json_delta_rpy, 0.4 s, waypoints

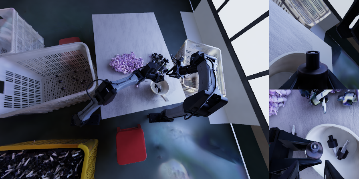R 321 -339 191, 18 50 -85, -18 -83 -53, 32. L 309 -303 132, -4 -93 -36, -69 -24 69, 29. Camera 31 -11 745, 29 -10 -95, -3 -100 9

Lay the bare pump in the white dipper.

{"right": {"position": {"x": 6.0, "y": 19.1, "z": -37.9}, "rotation": {"roll": -0.6, "pitch": 0.0, "yaw": 0.8}}, "left": {"position": {"x": -0.1, "y": 0.1, "z": -0.3}, "grip": 0.00}}
